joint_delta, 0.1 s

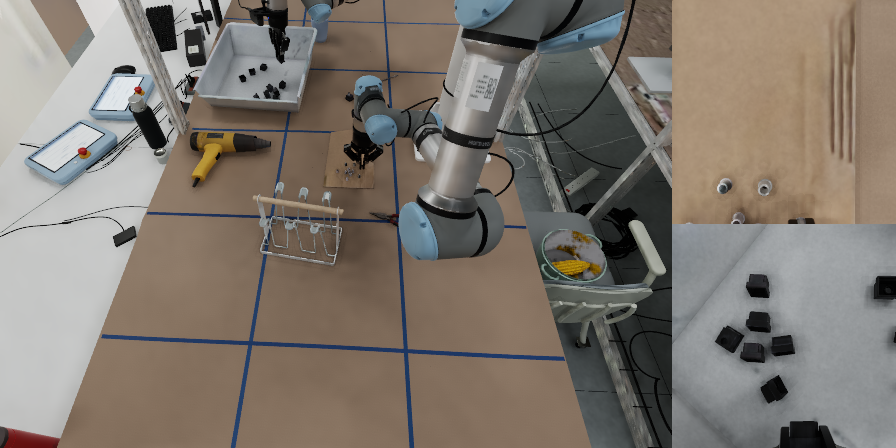R joints 56 -57 78 -72 129 16, 645 -309 120, 4 16 -99, 56 -82 -10, 24. L joints -22 -112 -107 -96 -105 16, 317 191 35, 0 0 -100, -100 1 0, 8. Camera 377 1111 1000, 2 -57 -82, -100 -3 0

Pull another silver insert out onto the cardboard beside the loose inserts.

R465544413456440528476 L503500519482502497492
